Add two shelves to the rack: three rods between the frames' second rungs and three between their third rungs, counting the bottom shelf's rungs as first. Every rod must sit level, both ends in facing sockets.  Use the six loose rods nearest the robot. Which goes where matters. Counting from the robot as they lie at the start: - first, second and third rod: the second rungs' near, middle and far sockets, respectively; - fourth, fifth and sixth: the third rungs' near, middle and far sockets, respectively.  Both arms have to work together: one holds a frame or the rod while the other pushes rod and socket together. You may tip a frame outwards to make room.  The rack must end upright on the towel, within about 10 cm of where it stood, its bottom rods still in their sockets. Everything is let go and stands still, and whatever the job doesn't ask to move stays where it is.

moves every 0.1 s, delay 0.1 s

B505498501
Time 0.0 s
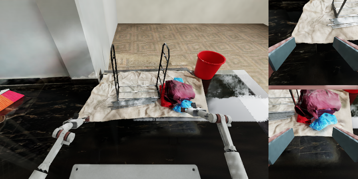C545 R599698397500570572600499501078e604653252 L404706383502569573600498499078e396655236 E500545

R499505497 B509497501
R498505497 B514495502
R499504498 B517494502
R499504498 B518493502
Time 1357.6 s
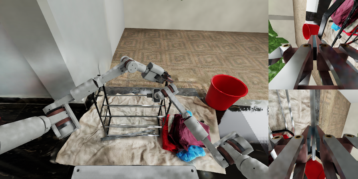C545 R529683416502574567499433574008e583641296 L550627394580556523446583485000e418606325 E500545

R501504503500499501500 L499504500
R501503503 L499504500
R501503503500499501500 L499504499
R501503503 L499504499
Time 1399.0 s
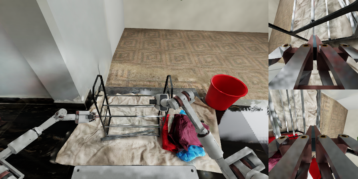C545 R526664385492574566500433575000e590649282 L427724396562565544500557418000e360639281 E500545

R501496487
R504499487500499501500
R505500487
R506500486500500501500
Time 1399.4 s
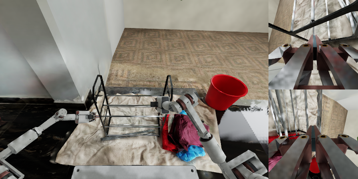C545 R528663380490574567500433574000e592650279 L427724396562565544500557418000e360639281 E500545

R504499486500500502500
R505500487
R505500487499499501500
R503500490
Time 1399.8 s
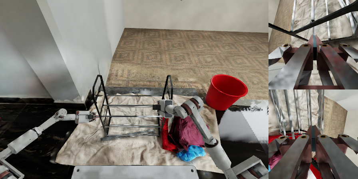C545 R529662374488574566501434575000e595652275 L427724396562565544500557418000e360639281 E500545

R504500491
R505500488
R506500487500499501500
R505501487e512502490
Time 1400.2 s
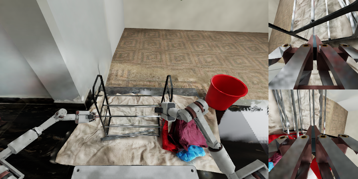C545 R531662369487574566501434575000e597653272 L427724396562565544500557418000e360639281 E500545

R506501487500500501500
R506500487500499501500
R506501487
R505501490
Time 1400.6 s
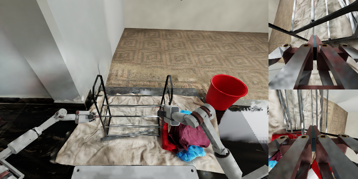C545 R533662364485574566501434575000e601653268 L427724396562565544500557418000e360639281 E500545

R506500490500499502500
R507500489
R510502489499499502500
R509501489
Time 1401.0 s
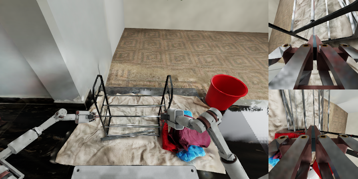C545 R536663359482574565502435576000e606654263 L427724396562565544500557418000e360639281 E500545

R510501489500499501500
R509501488500499502500
R508501492
R509502496499499502500
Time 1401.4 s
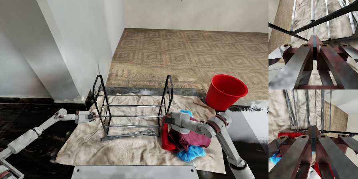C545 R539663355480574564503435576000e611654258 L427724396562565544500557418000e360639281 E500545

R512502499499498503500
R516503500499498503500
R516503499499498503500e514498485
R516503499499499503500e512498485
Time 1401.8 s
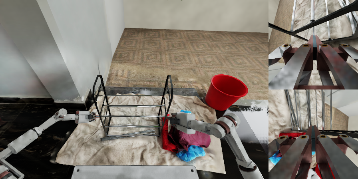C545 R544663355474573563503436577000e617653254 L427724396562565544500557418000e360639281 E500545

R515503499499499503500
R513502500500499502500
R513502501500499502500
R514503501499498503500
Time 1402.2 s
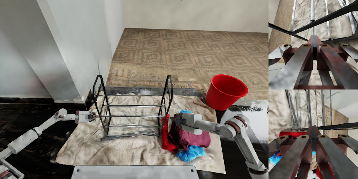C545 R549664355469572562504436577000e623652249 L427724396562565544500557418000e360639281 E500545

R516503501499498503500
R516503502499498503500
R516503502499498503500
R516503502499499503500
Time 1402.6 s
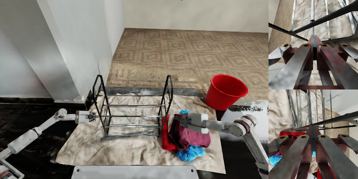C545 R555665355463572559505438578000e630649246 L427724396562565544500557418000e360639281 E500545

R515503502499499503500
R512502501
R512503502500499502500
R512504504499498504500
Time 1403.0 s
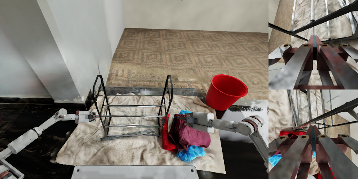C545 R560665356459570558506438578000e635647243 L427724396562565544500557418000e360639281 E500545

R515505505499498504500
R515504505499498503500
R514505504499498503500e505497496
R513504505500498503500e504498496
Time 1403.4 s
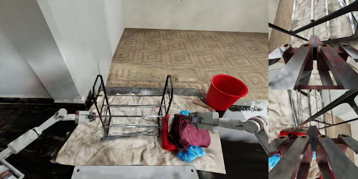C545 R566667358453569556506440579000e639645241 L427724396562565544500557418000e360639281 E500545

R507506507
R502507511499500501500
R499506512499499502500
R499506513
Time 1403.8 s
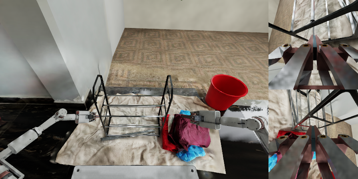C545 R568670362451568554507441580000e639645241 L427724396562565544500557418000e360639281 E500545

R500507513500499502500
R499504507
R498504507
R497505510
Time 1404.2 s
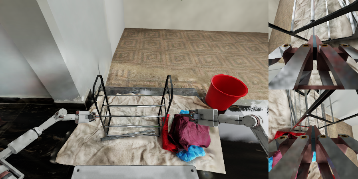C545 R567672366449567554507441580000e637646245 L427724396562565544500557418000e360639281 E500545

R496506512
R495506512500499501500
R495506512
R496506512
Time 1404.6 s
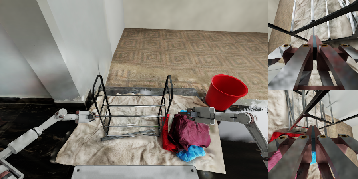C545 R566675371448567554507441581000e635647248 L427724396562565544500557418000e360639281 E500545

R497504507
R497504507499500501500
R497506511
R496506513500499501500
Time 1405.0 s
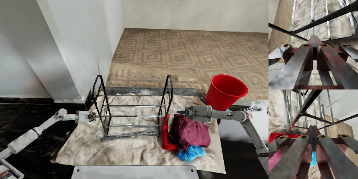C545 R565677375448567553508442581000e632647252 L427724396562565544500557418000e360639281 E500545

R495506512
R496506512
R496506512500499501500
R497503507
